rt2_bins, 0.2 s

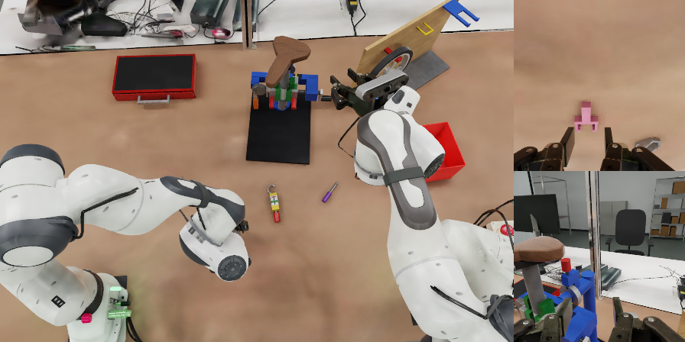R 465 -232 438, 90 37 -24, 38 -92 1, 49. L 200 117 73, 57 13 -81, -15 99 5, 36. Camera -164 24 1267, 41 -2 -91, -6 -100 -1

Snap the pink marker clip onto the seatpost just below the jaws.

0 128 128 128 128 128 128 114 125 126 124 125 116 120 150
